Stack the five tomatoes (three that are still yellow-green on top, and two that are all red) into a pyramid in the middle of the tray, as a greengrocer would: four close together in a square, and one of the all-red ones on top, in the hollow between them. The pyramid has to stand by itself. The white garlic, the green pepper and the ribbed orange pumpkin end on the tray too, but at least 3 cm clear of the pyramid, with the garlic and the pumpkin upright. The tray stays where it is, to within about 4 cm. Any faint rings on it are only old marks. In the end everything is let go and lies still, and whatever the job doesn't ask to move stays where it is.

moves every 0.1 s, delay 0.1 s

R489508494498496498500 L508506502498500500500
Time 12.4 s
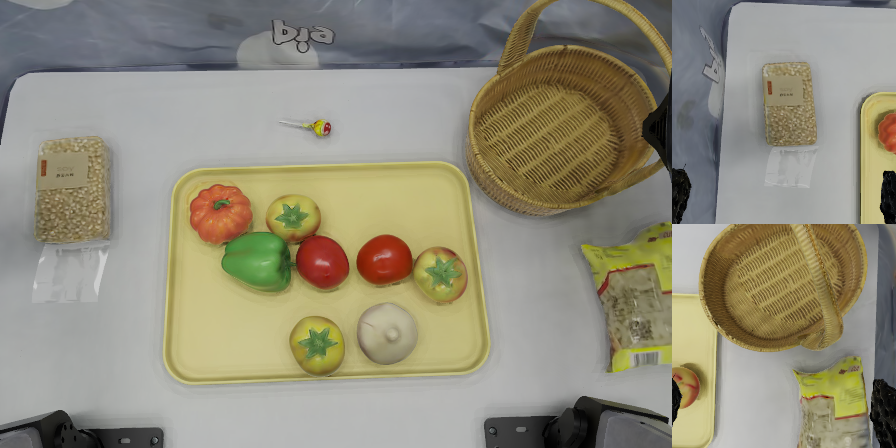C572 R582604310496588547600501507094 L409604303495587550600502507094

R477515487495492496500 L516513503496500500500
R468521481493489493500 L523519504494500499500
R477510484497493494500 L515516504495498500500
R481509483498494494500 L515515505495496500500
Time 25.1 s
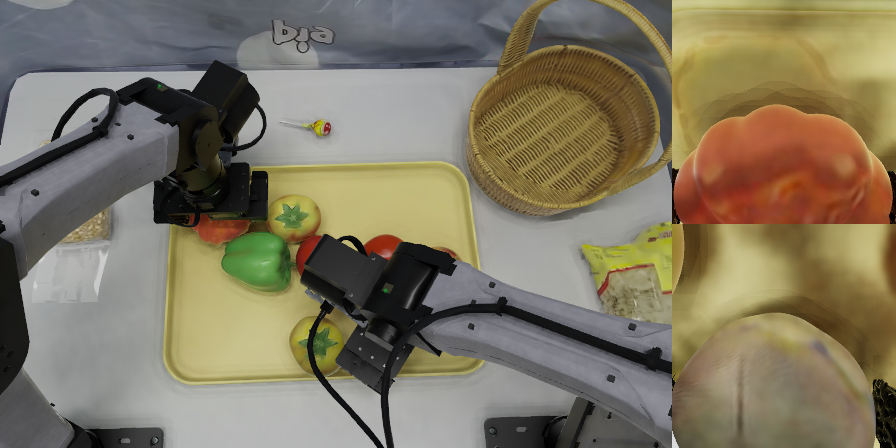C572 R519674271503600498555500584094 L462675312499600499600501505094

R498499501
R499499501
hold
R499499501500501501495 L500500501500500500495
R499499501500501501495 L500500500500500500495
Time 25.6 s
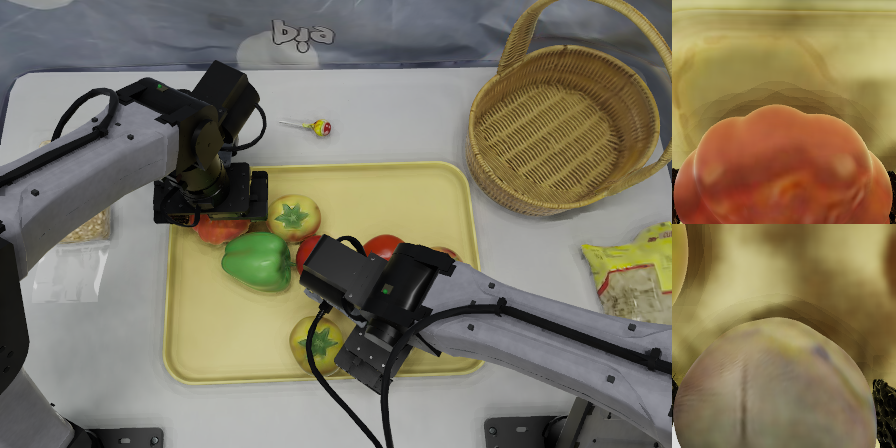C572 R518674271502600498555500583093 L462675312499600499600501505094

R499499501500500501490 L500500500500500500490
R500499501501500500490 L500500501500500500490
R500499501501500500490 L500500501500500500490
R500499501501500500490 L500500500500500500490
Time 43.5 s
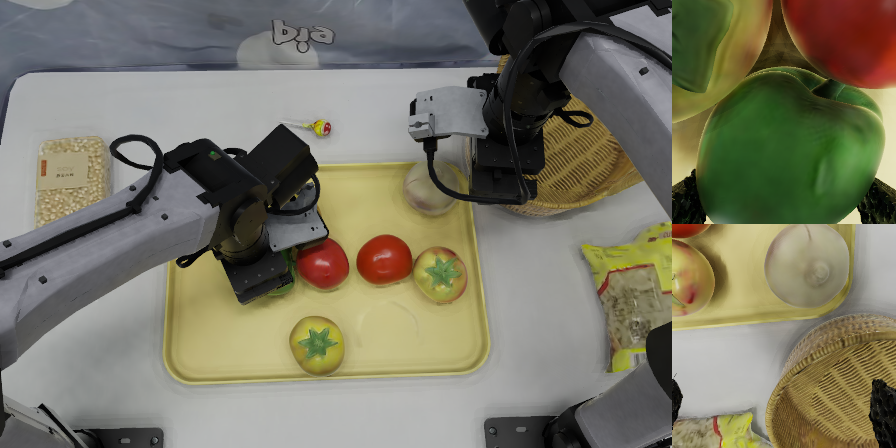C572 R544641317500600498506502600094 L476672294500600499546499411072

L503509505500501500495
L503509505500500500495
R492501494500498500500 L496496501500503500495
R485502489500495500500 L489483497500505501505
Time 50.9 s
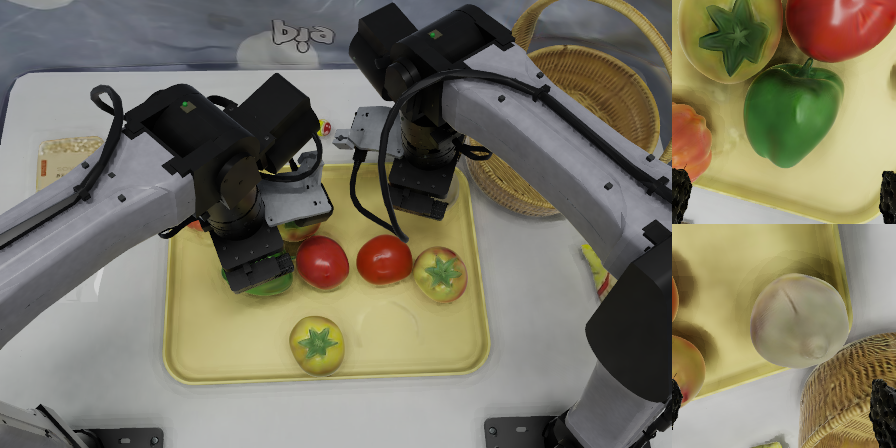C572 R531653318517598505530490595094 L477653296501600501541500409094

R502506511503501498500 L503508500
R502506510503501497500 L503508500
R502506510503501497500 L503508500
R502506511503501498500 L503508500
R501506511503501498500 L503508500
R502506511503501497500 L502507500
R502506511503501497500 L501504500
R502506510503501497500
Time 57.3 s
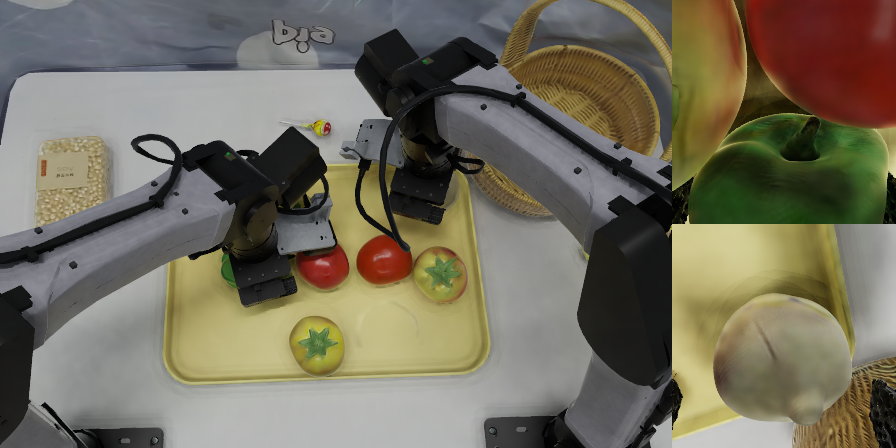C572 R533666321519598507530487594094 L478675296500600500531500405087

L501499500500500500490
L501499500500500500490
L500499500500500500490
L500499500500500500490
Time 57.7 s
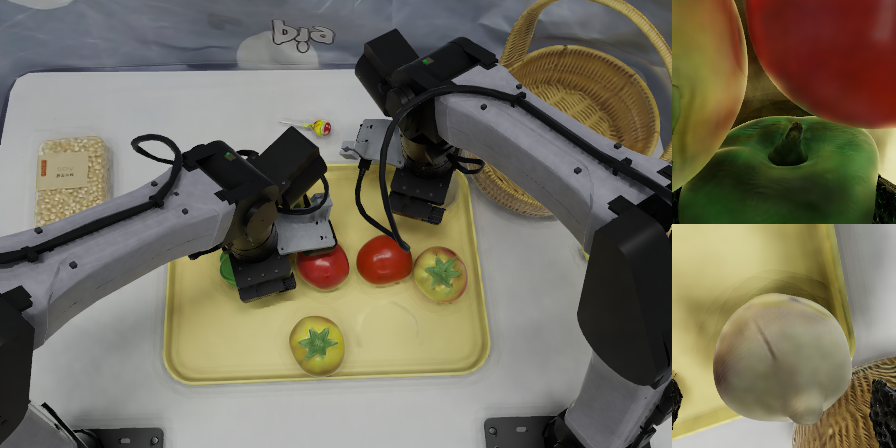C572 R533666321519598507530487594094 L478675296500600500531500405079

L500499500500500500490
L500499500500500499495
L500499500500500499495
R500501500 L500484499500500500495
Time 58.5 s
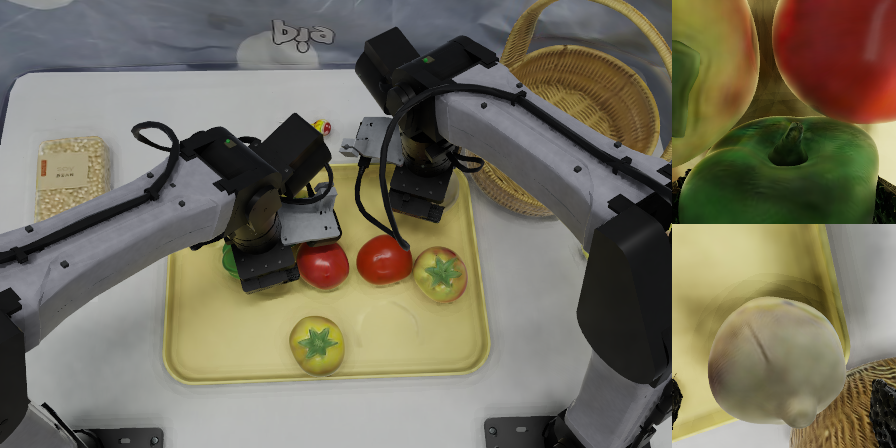C572 R533666322519598508531487594094 L479670298501600501531501405078

R503513499 L483452481498512501500
R504515498 L483451481499514501500
R506520496 L477455475499518500500
R506521496 L471462467499521501500
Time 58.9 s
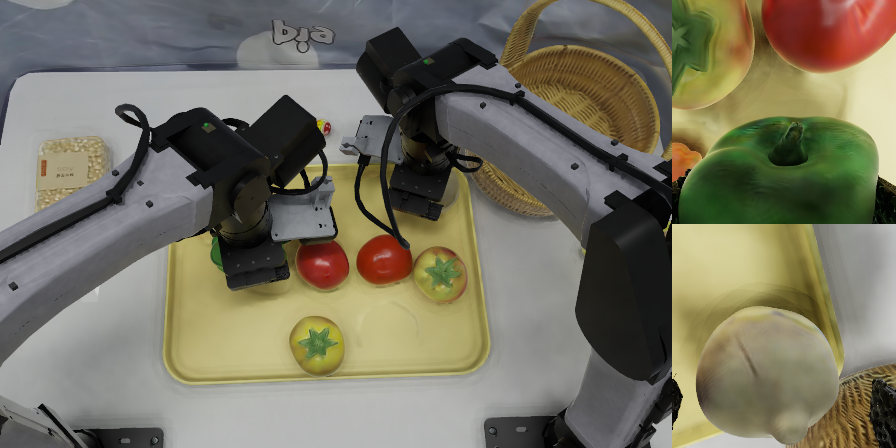C572 R533668323518598509531486594094 L477660296501600502523501403078

R505519496 L470472466498520502500
R504516496 L464486461497520503500
R504513495 L463499460496520503500
R504512495 L463504460496519503500
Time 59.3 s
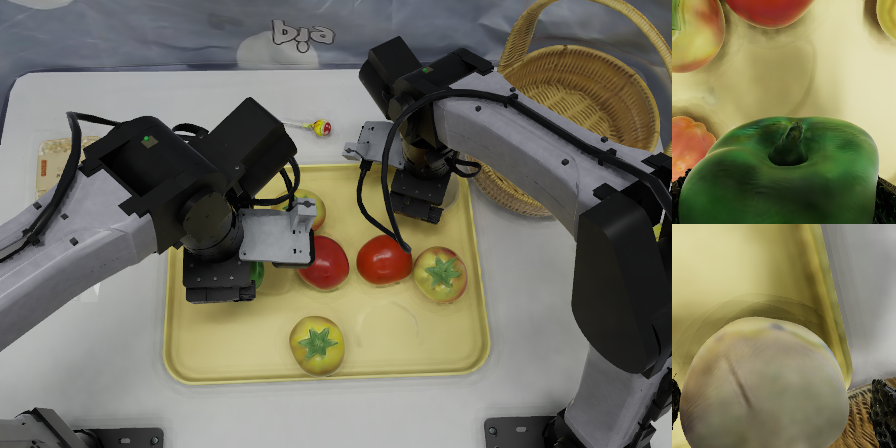C572 R534672324518598509531486594094 L470653287502600503502503400078

R504511494 L473500472497514502500
R504509494 L481504481498511501500
R504508493 L485510486498509501500
R504507493 L485514486498508501500
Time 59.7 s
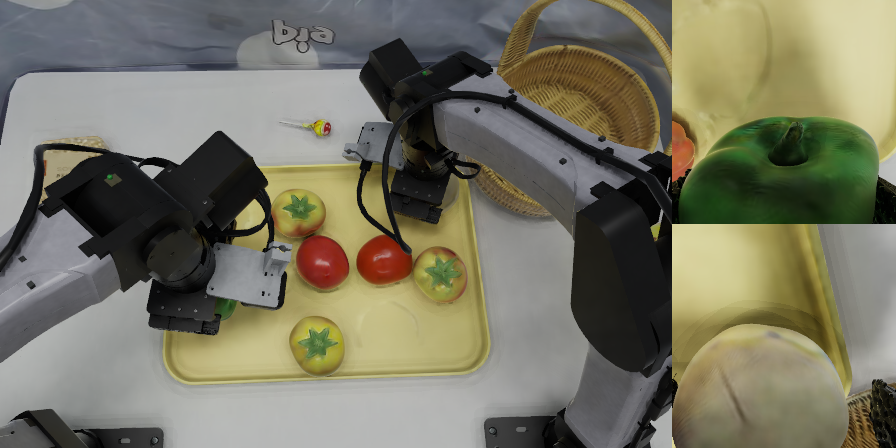C572 R534672324518598509531485594094 L465654282500600501490501401078

R504507492 L489511491501506499500
R504507492 L493506495502505498500
R504507492 L494505496503504498500
R504507492 L494505496502504498500
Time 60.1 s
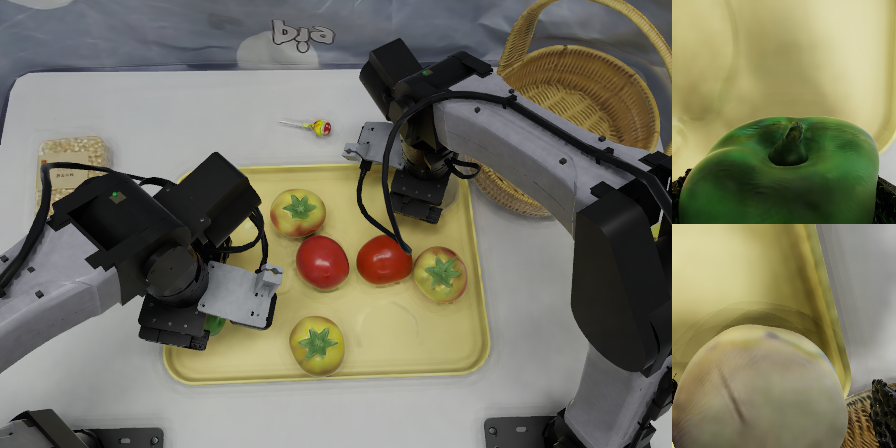C572 R534672324518598509531485594094 L463659279498600499484498401078

R504507492 L493505495502504498500
R503505494 L494505495502504498500
R501503497 L495502496502503498500
L495500497502502498500
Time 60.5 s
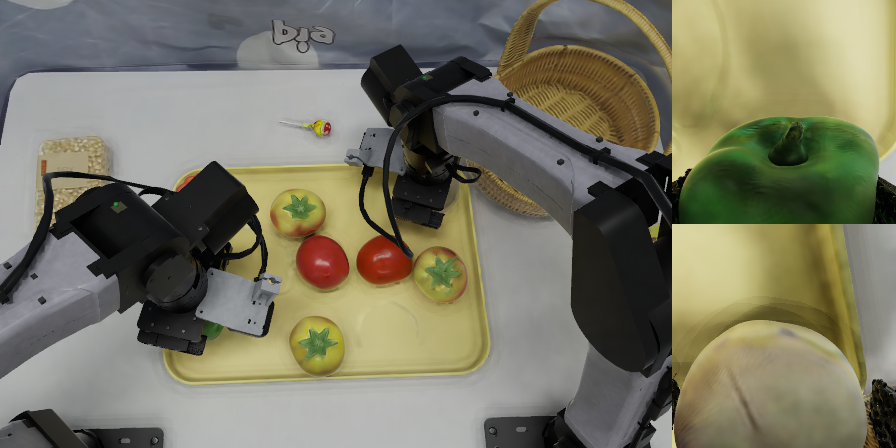C572 R535674323519598508531487594094 L462661278498600499480498402078

L496498497
R500501498 L495498497
R500501498 L495498496
L495498496
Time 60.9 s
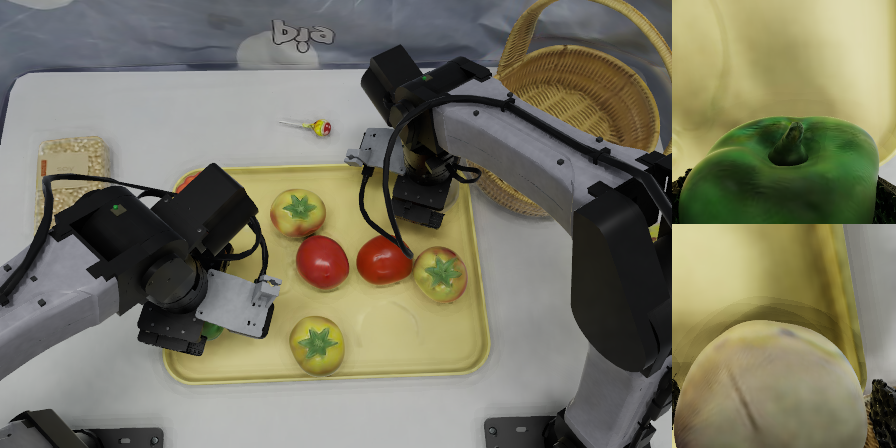C572 R535674323519598508531487594094 L462662278499600500479499402078

L495498496
L495498496
L495497496
L495498497
L497498498
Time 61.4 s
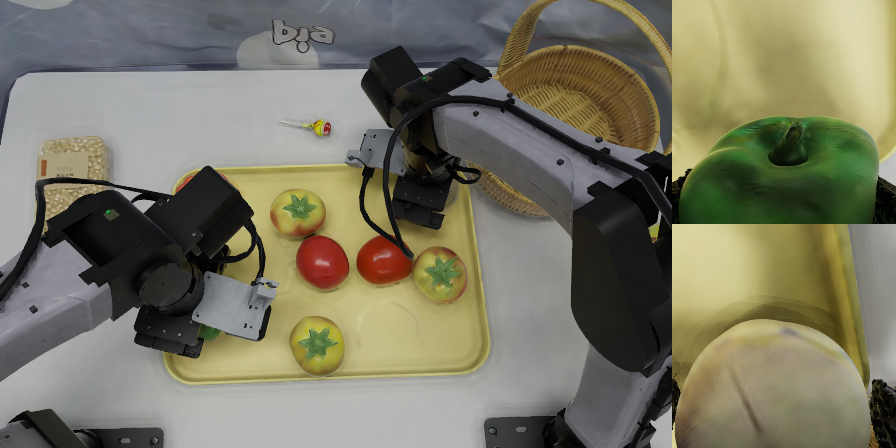C572 R535674323519598507531487594094 L461661278500600501479501402078

L497500498
L498500498
L498500498
L498500498
L498500498
L498500498
L498500498
L498500498
L498500499
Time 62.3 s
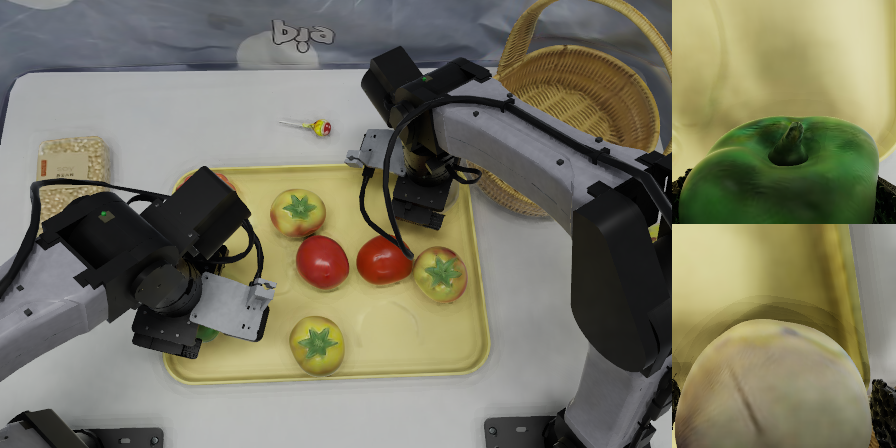C572 R535674322519598507531487594094 L461661278500600501479501402078

hold
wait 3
L499512496
L498523493
L499530494
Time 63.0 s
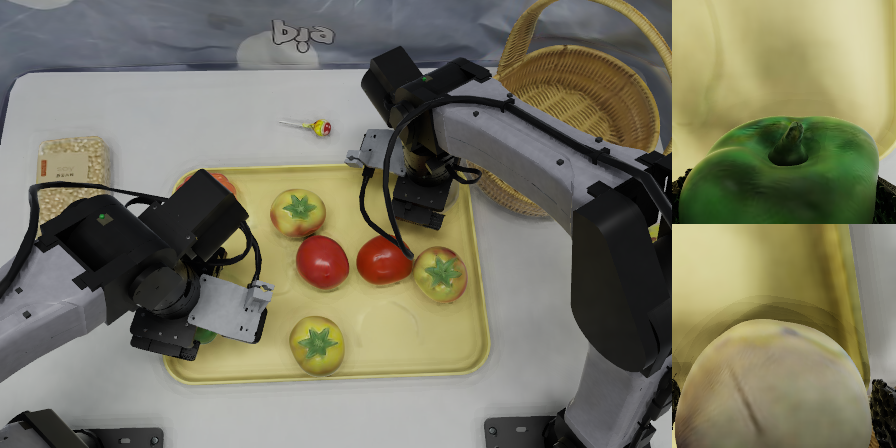C572 R535674322519598507531487594094 L460663277499600500479500402078

L504529500
L508524506503500497500
L509522507503500498500
L508518506
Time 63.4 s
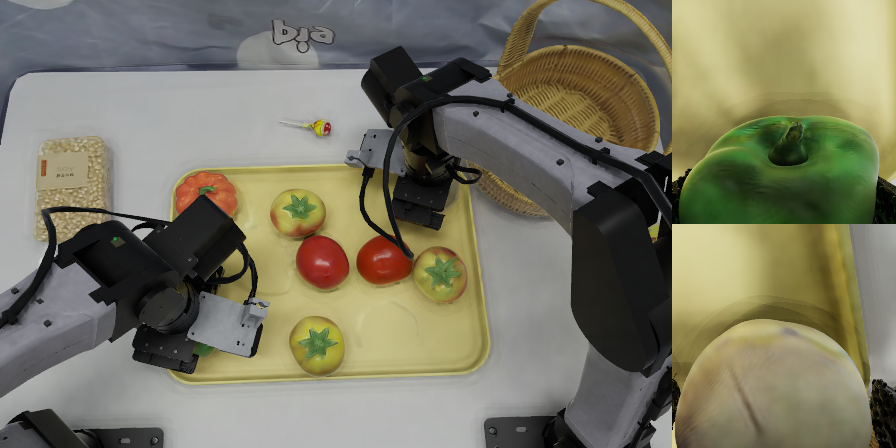C572 R535674322519598507531487594094 L458671274499600499479499402078

L507516504
L505512503
L504511501
R500500500500500500495 L503510501499499501517
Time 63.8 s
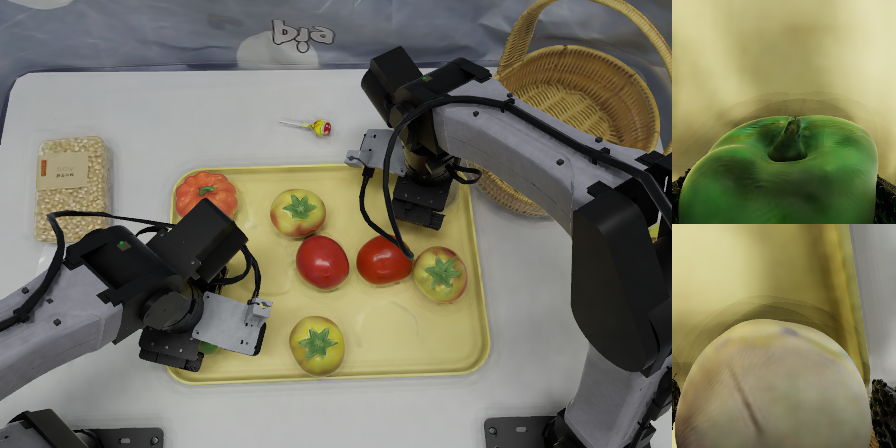C572 R535674322519598507531487594094 L459674275501600501479501402078

R500500500500500500495 L502509500498499501517
R500500500500500500490 L502507500498499501512
R500500500500500500490 L502506499
R500500500500500500490 L502506499
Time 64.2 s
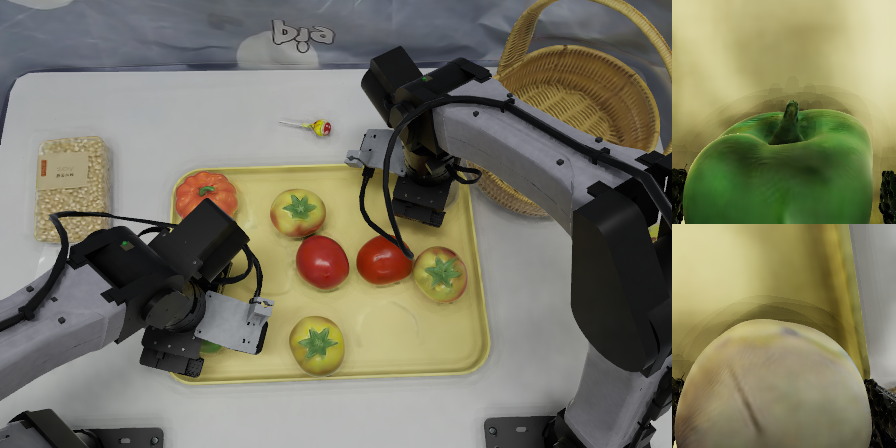C572 R535674322519598507531487594081 L460674276501600502479502402094

R500500500500500500490 L502506499
R500500500500500500490 L502506499
R500500500500500500490 L502506499
R500500500500500500490 L502505500
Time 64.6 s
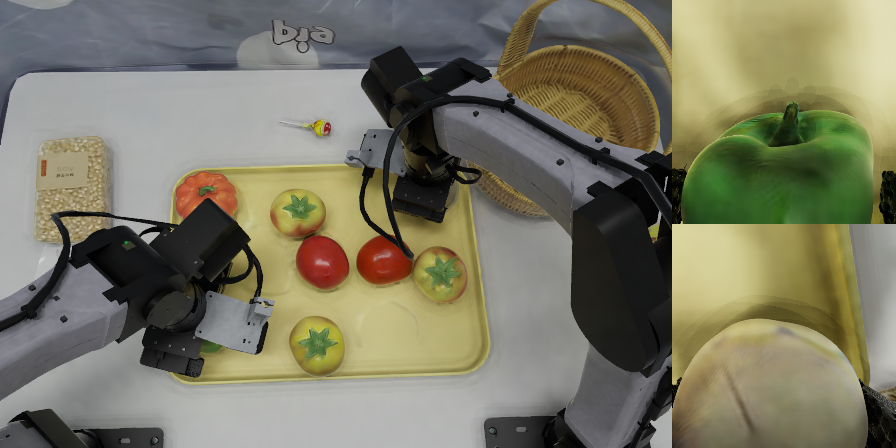C572 R535674322519598507531487594073 L460675276500600501479501402094

R500500500500500500490 L501503500
R500500500500500500495
R500500500500500500495
R500480500500500500495 L500488500
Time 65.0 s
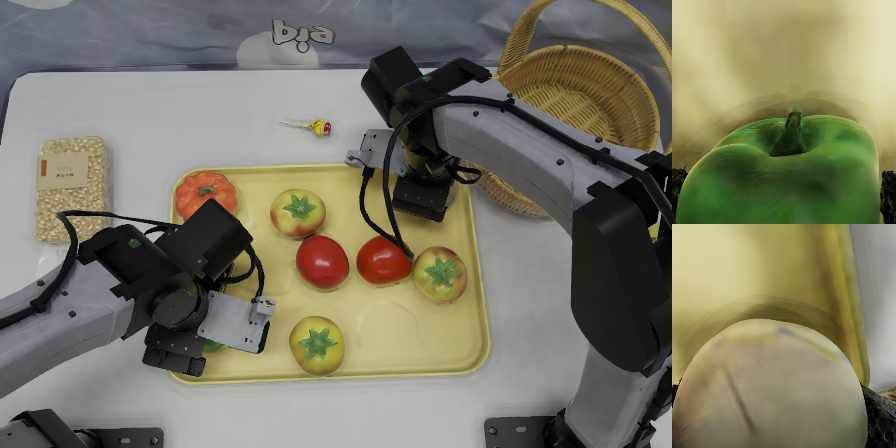C572 R535674323519598507531487594072 L460676276500600500479500402094

R500459500500500500505 L500475499
R500446500503496503500 L500458499
R500439500506493508500 L501442500
R502441495509489511500 L498433498
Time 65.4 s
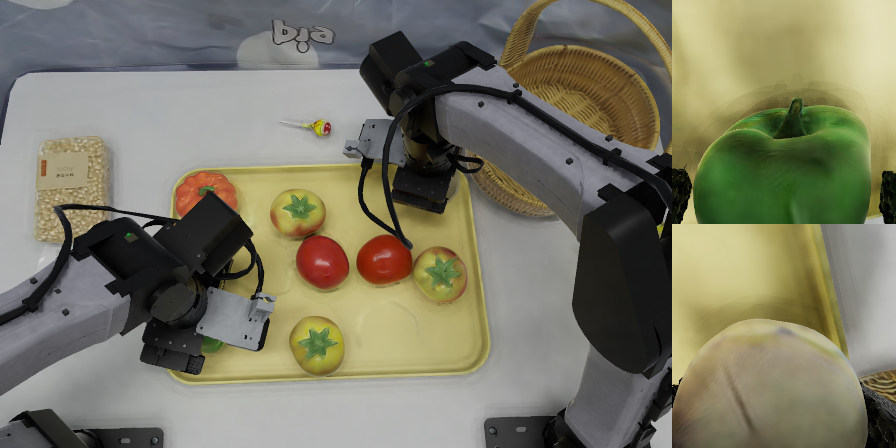C572 R534668324518598508529486595072 L460671277500600501480501402094

R503442496511487514500 L493431493
R503462493511487514500 L486440488497500503500
R501481494510488512500 L482449486496500503500
R497493497509489511500 L480460485496501503500
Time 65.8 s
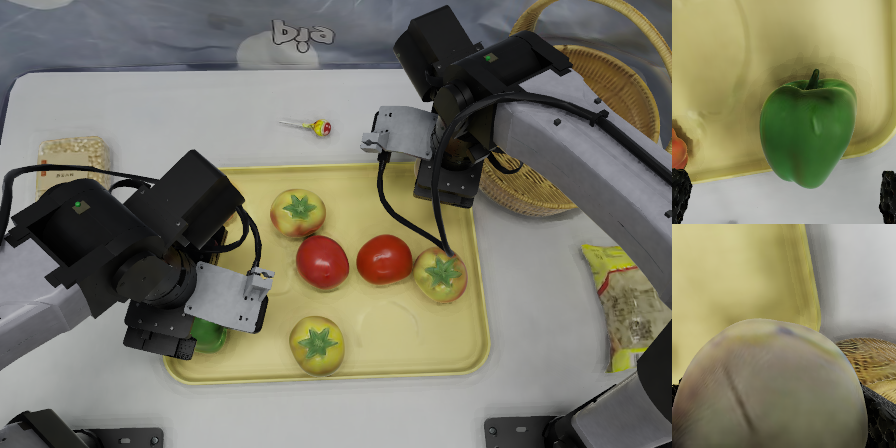C572 R537655320507598518519481596072 L461651279502600503480504402094

R493493504510492511500 L482468487497501503500
R492493510511494511500 L482474489498501502500
R492493512512495511500 L482479491
R492494512511496510500 L482481493
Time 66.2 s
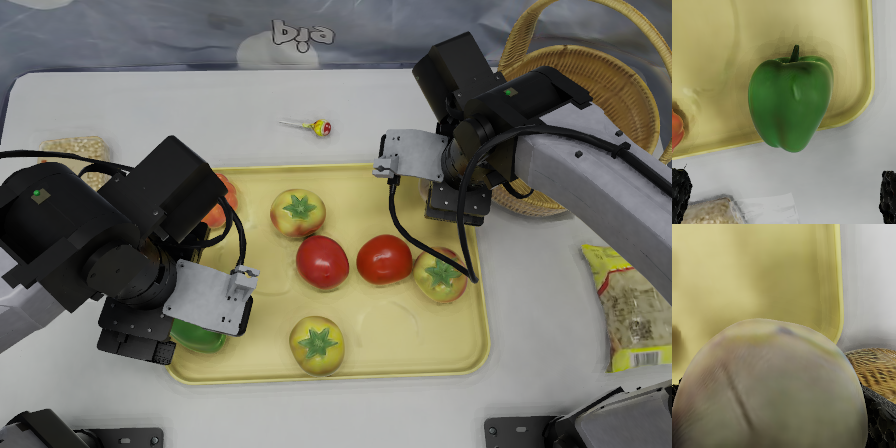C572 R538658318501598519514481597072 L458646277500600501480501402094

R492493512510496509500 L485482494
R492491512510497509500 L487483495
R492490512510497508500 L488483496
R493491511510497508500 L488483496
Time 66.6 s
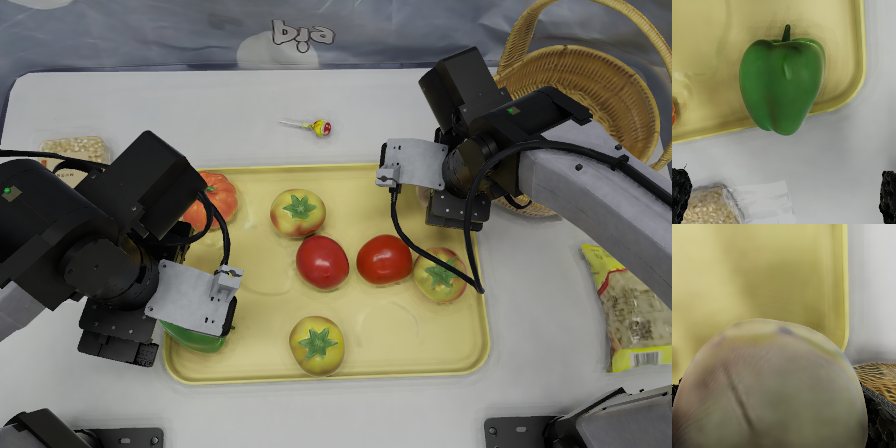C572 R538662318497598522511479597072 L455645276499600500481500402094

R493490511510497508500 L489483496
R493488511509498508500 L492484496
R493484512509499507500 L494486496
R493482512508500507500 L495487496
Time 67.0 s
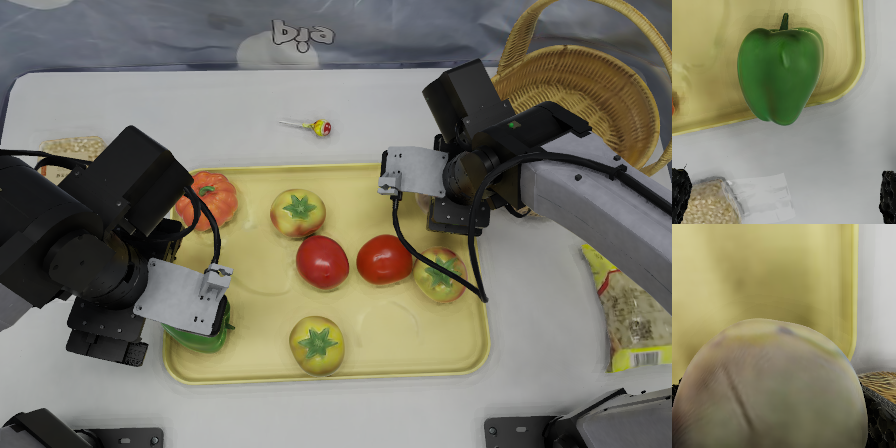C572 R537665318495597524510477597073 L453644276499600500481500402094

R494482510508500506500 L495487496
R494482509507500506500 L495487496
R495483509507500506500 L495487496
R495483509507500506500 L495487496
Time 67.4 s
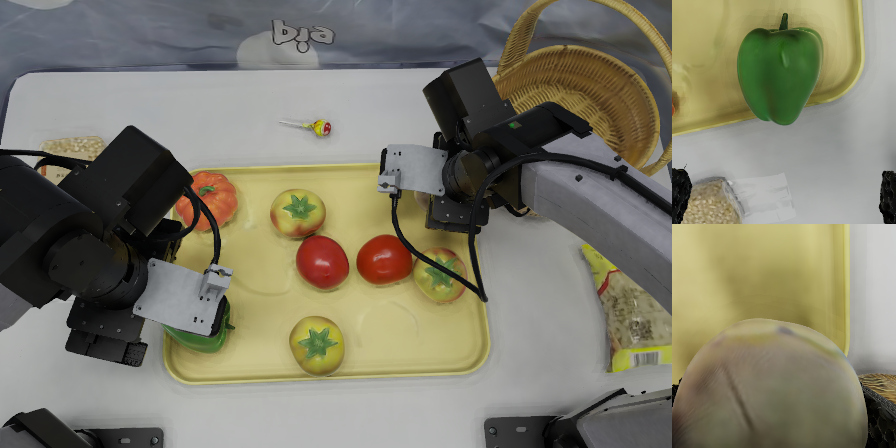C572 R537664318494597525510476597073 L453643276499600500480500402094

R495483509507500506500 L496489497
R495483508506500506500 L497493497
R495483508506500506500 L498498498
R495483508506500506500
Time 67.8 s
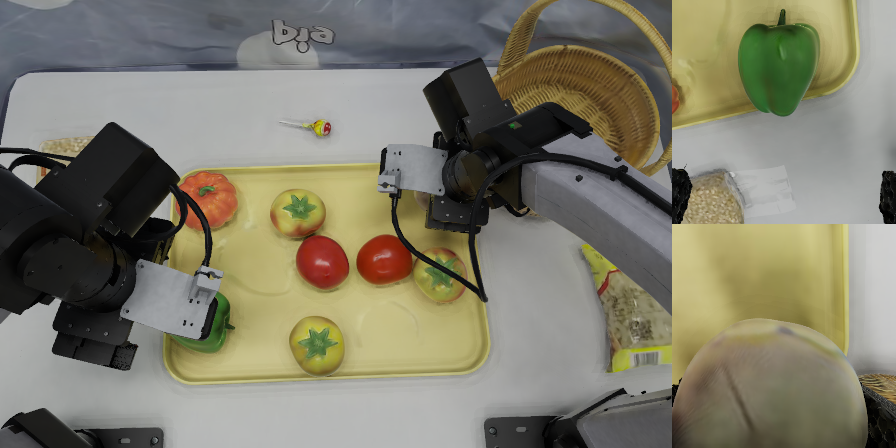C572 R537664318494597525510476596073 L452641275500600501479501402094

R495483508506500505500
R495483508506500505500
R495483508507500505500
R495483508507500505500
R495483508507500505500
R495483508506500505500
R495483508506500505500
R495485508506500505500
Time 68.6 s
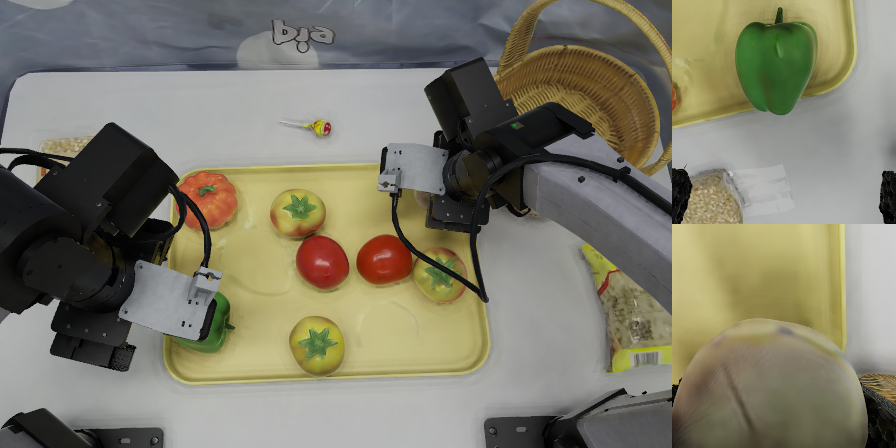C572 R537663319493596526510475596073 L451641275500600501479501402094

R495488507505500504500
R496488507505500504500
R496488506504500504500
R496489506504500504500
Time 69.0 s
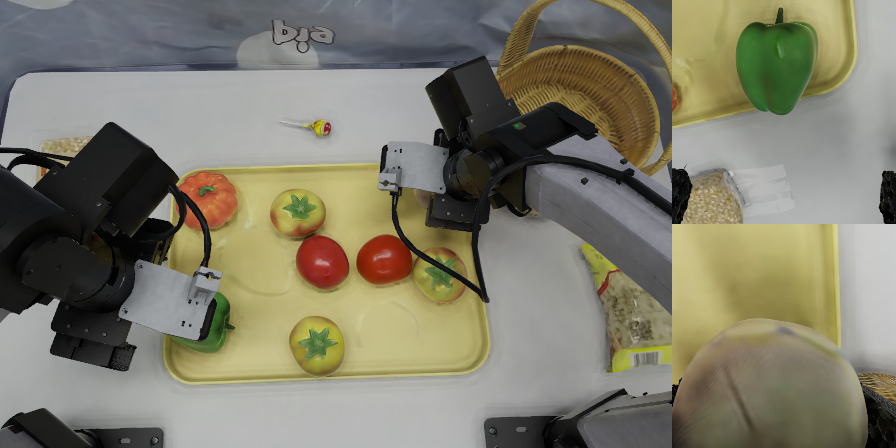C572 R537663319493596527510474596073 L451641275500600501479501402094

R496489506504500504500
R496489506504500504500
R496500506504500504500
R497509506504500504500
R498516505504500503500
R498511506503500503500
R496509508503500503500
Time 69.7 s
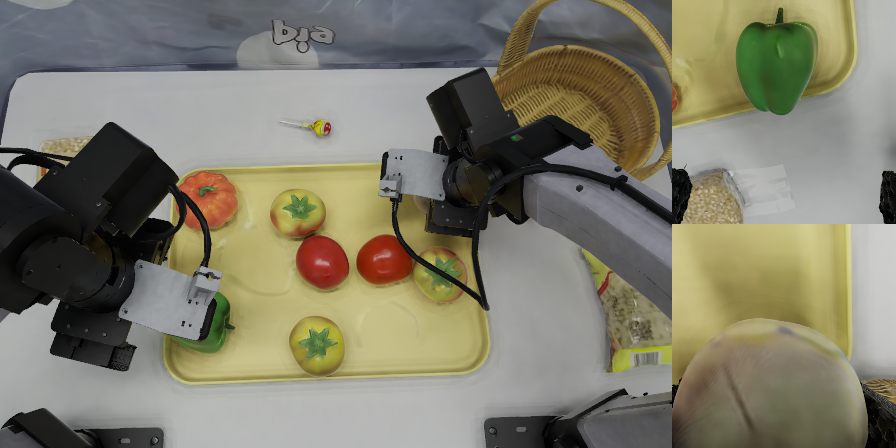C572 R537667318492596528510473596073 L451641275500600501479501402094

R495509509503500503500
R497513506
R498515504
R497515504
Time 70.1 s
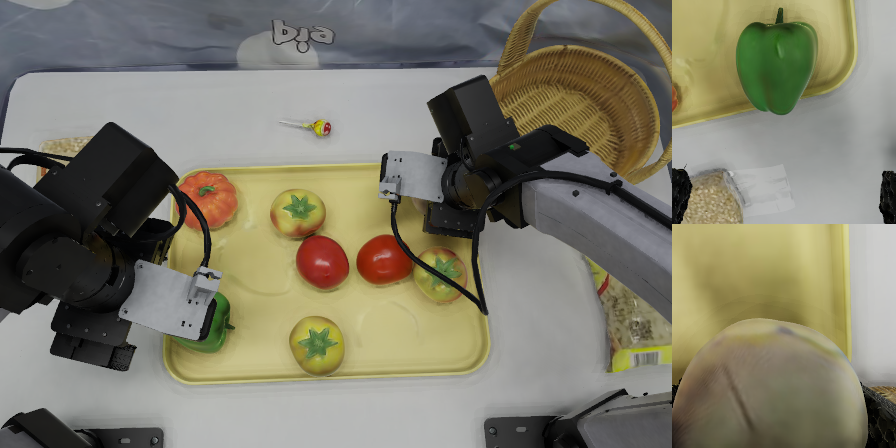C572 R537669319490595530511471595073 L451641275500600501479501402094

R497515505
R498515504
R498514504
R498511503
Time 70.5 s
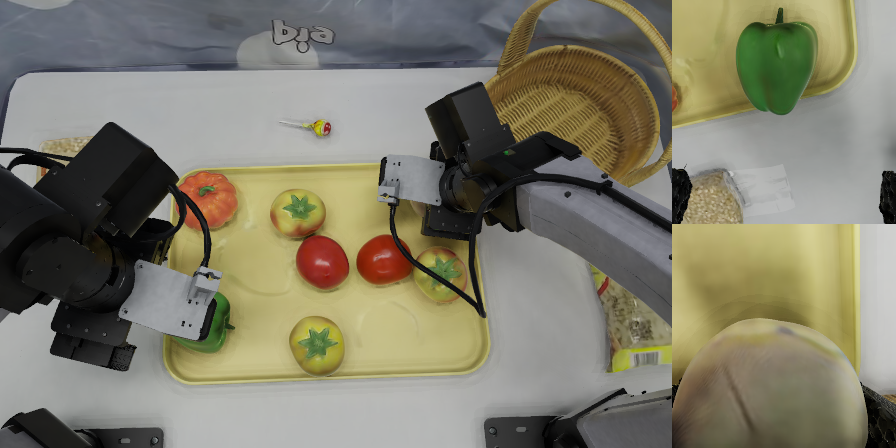C572 R537672319490595531511470595073 L451641275500600501479501402094

R498508503
R498507503
R498507502
R499507502
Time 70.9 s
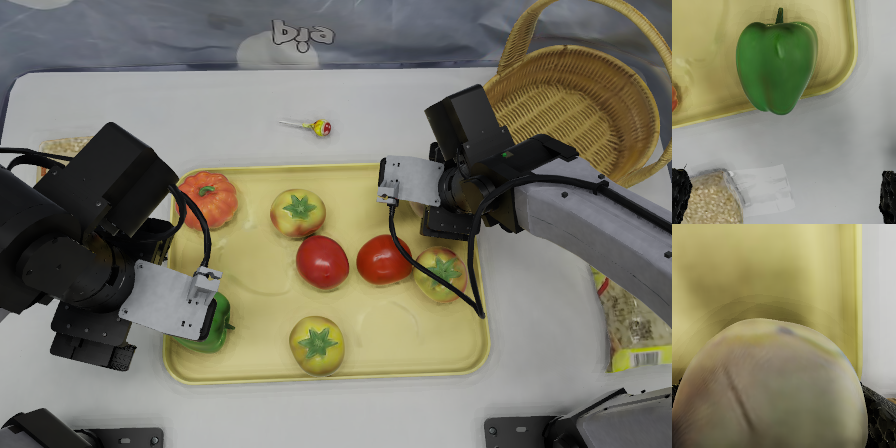C572 R536672320490594531511470595073 L451641275500600501479501402094

R499507502
R499507501
R499507501
R499507501
R499507501
R499507501
R499507501
R500504501
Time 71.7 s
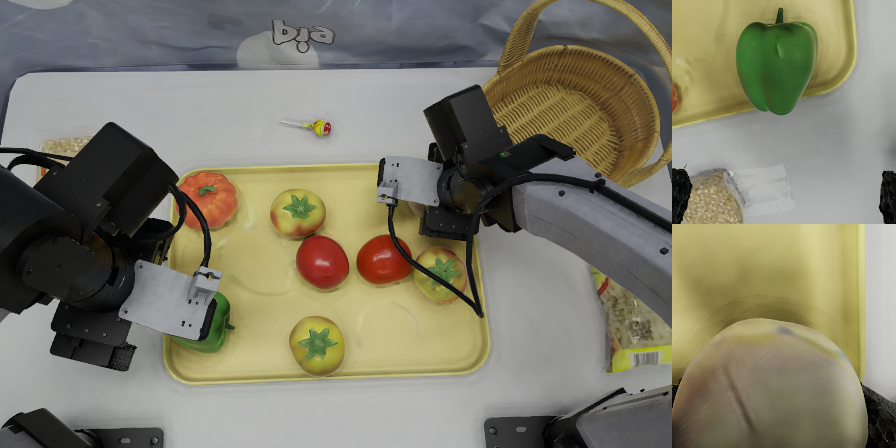C572 R536673320490595531511470595073 L451641275500600501479501402094

R500504501
R500504500
R500504500
R500503500
R500503500
R500503499
R500503499
R500503499
R500503499
R500503499
R500503499
R500503499
R500501499
R500499500
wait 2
R500499499499500500522
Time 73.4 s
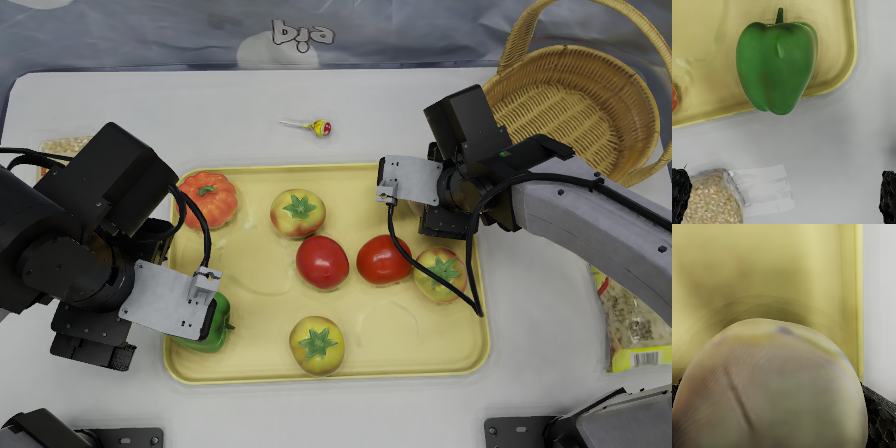C572 R536673320489594531511470595073 L451641275500600501479501402094

R500500499499500500522
R500499500500500500514
R500496501
R500495501
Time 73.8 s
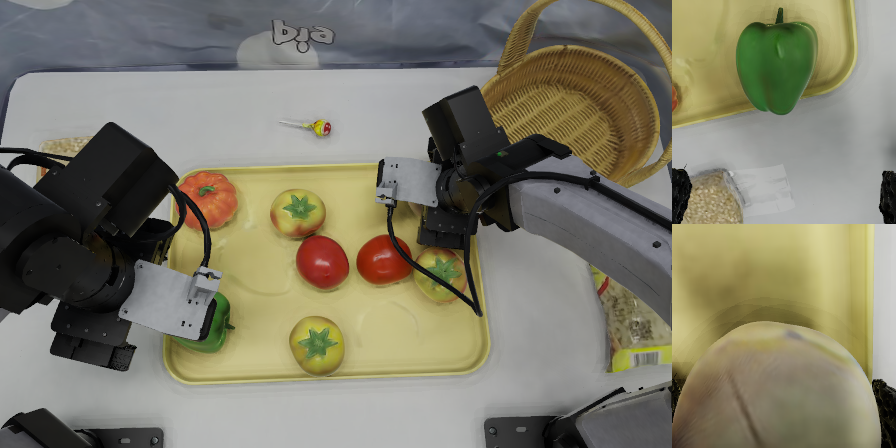C572 R536674320489595530511472595094 L451641275500600501479501402094

R500495501
R501482498 L514501506500505500500
R502468496 L528502512500510500500
R503455494 L540504517499515500500
R502456496 L532505513500513500500
R504451495499500499500 L534505515501513499500
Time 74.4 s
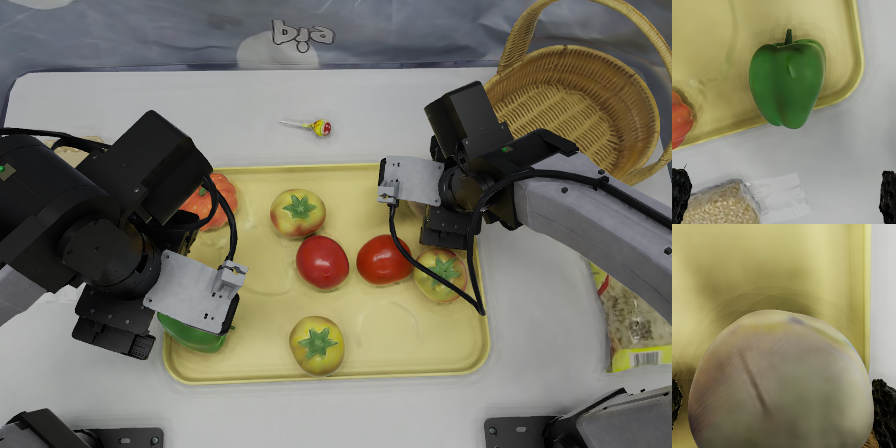C572 R536668320489595530511471595094 L459641279498600499470498405094

R507451491493500497500 L538504517502514498500
R509445488489500495500 L548505521502517498500
R508459486491500496500 L537507516502513498500
R517467481487499495500 L537507516502513498500
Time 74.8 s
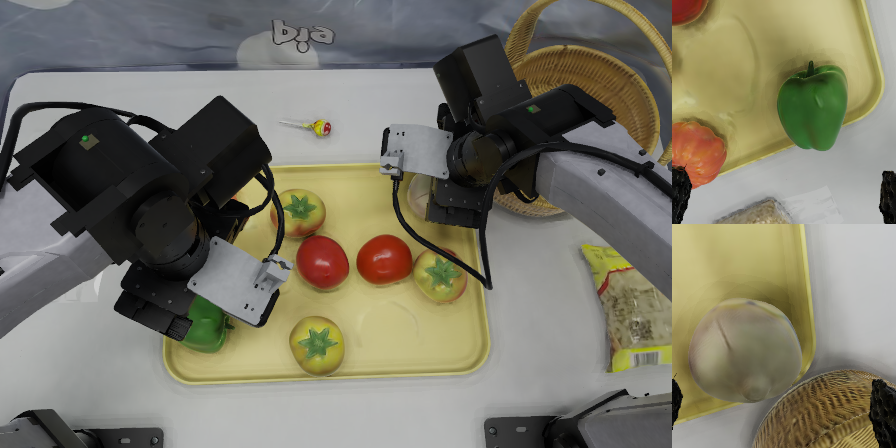C572 R536655322490595529512472595094 L468641283498600499459498409094

R526473476482499493500 L539506516502514498500
R530464480481499493500 L548506520502517498500
R522471482486499494500 L536508514501514499500
R528482479484498494500 L536511513501514499500
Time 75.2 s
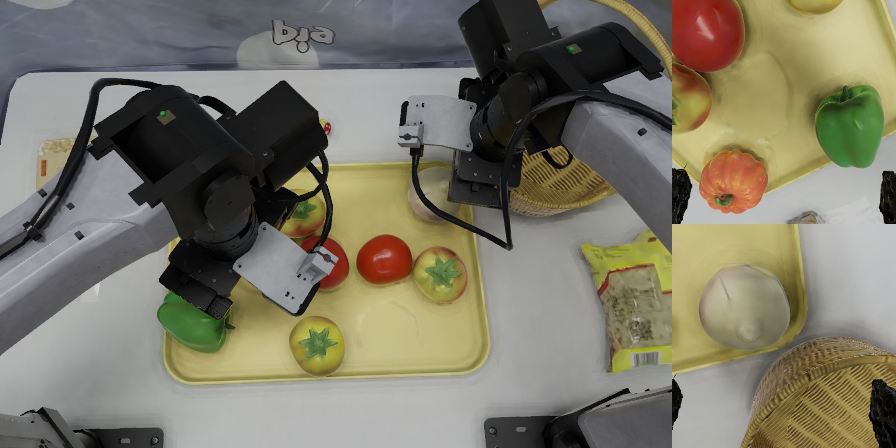C572 R542644322494598519512482598094 L480642288498600499447499416094

R536490477481497493500 L537512514501515499500
R542490484481498493500 L543514516501517499500
R534489485485497495500 L535514512501514499500
R518490482489496496500 L526518508501512499500
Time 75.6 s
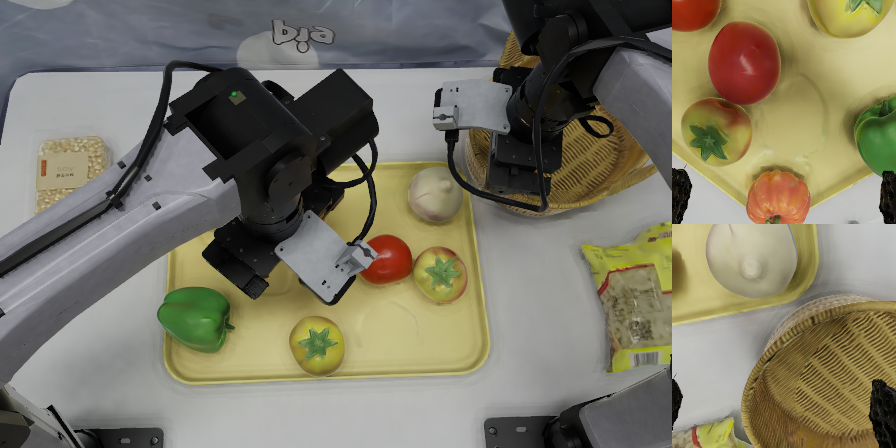C572 R553643322499600506513495599094 L489644293499600500436499423094

R507492481492496498500 L521520505501510499500
R502493484494497498500 L521522506501509499500
R502493487495497499500 L521523505501509499500
R501493488496498499500 L519520505501508499500
